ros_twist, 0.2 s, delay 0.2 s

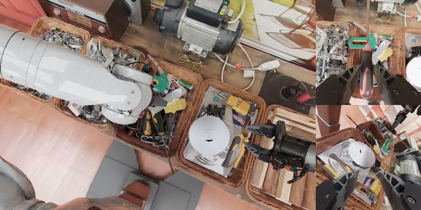R 379 -259 156, 11 74 -66, 68 44 60, 48. L 362 82 170, 32 4 -95, 8 -100 -2, 29. Camera 185 -38 779, 26 12 -96, 41 -91 0

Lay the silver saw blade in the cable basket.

right_twist: {linear: {x: 0.060, y: 0.004, z: 0.069}, angular: {x: -0.04, y: 0.94, z: -0.66}}
right_gripper: {position: 0.065}
left_twist: {linear: {x: -0.014, y: -0.198, z: -0.129}, angular: {x: 0.00, y: -0.06, z: 0.25}}
left_gripper: {position: 0.000}
